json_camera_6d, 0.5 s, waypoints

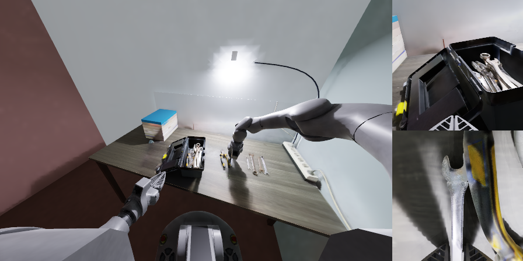R 293 215 888, 11 64 76, -95 -17 28, 13. L -180 244 609, 25 -23 94, 94 27 -18, 0. Base. Camera 652, 1 -86 -51
{"right": {"position": [0.293, 0.215, 0.888], "rotation": [-0.307, 0.749, -0.588, -0.946, -0.171, 0.276], "gripper": 0.013}, "left": {"position": [-0.180, 0.244, 0.609], "rotation": [0.215, -0.933, -0.289, 0.944, 0.274, -0.183], "gripper": 0.000}, "base": [0.000, 0.000, 0.000]}

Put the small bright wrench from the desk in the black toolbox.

{"right": {"position": [0.295, 0.217, 0.883], "rotation": [-0.306, 0.745, -0.593, -0.947, -0.172, 0.272], "gripper": 0.000}, "left": {"position": [-0.180, 0.244, 0.609], "rotation": [0.215, -0.933, -0.287, 0.944, 0.274, -0.184], "gripper": 0.000}, "base": [0.000, 0.000, 0.000]}
